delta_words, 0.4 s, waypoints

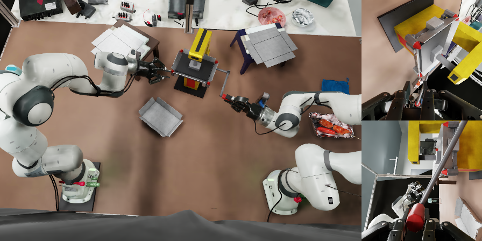R 248 1043 501, -88 -4 46, -3 100 3, 27. L -50 1040 637, 88 46 9, 27 -65 71, 26. Camera 1286, 2 94 35, 100 -2 0

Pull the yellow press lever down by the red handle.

R right 33 up 99 away 89 tipnear 2 cw 8 tipright 2 close 27 L right 0 tipaway 0
